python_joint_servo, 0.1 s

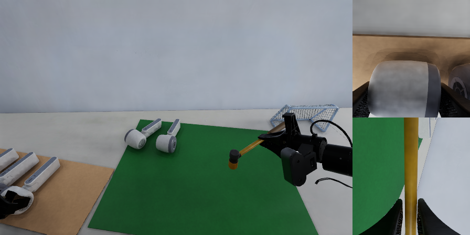R joints -22 105 -32 -71 -57 -69, 376 -240 133, 70 56 -45, 33 30 89, 13. L joints 57 87 -28 -60 33 -68, 237 411 42, 52 -10 -85, 20 98 0, 64. Camera 11 5 470, 81 1 -59, 2 -100 2
right.servo_j([-0.376, 1.830, -0.556, -1.241, -1.000, -1.210])
right.gripper.move(0.013)
left.servo_j([1.001, 1.522, -0.481, -1.043, 0.575, -1.184])
left.gripper.move(0.064)

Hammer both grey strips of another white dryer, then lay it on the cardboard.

right.gripper.move(0.000)
left.servo_j([0.999, 1.514, -0.486, -1.026, 0.575, -1.205])
